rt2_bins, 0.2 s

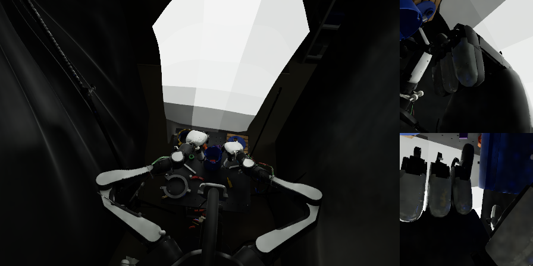R 478 -61 68, -8 75 -65, -99 -10 0, 82, tips 34 126 70, 39 18 78, 22 74 4, 36 74 -10, 49 73 -28. L 470 46 168, 5 -60 -80, 99 -8 12, 74, tips 23 -119 86, 20 -20 89, 23 -73 23, 40 -70 12, 57 -68 2. Camera -108 38 1168, 56 4 -83, 11 -99 3

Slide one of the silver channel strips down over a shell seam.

0 129 88 133 128 133 139 15 128 128 128 128 128 128 128 128 128 128 128 128 128 128 128 142 126 133 130 121 84 64 128 128 128 128 128 128 128 128 128 128 128 128 128 128 128
